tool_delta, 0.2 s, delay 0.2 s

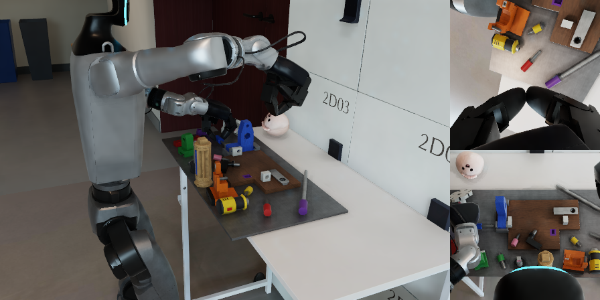R 115 293 859, -18 97 -15, 77 24 59, 0, tips -13 83 122, -12 91 121, -50 44 58. L -17 482 1195, 0 100 1, 93 0 38, 16, tips 7 72 122, 10 96 128, 46 41 54. Camera 514, 0 40 92, 100 -1 0

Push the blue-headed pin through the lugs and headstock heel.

R500500500t500500500i500500500 L493503499499503502484i500500500
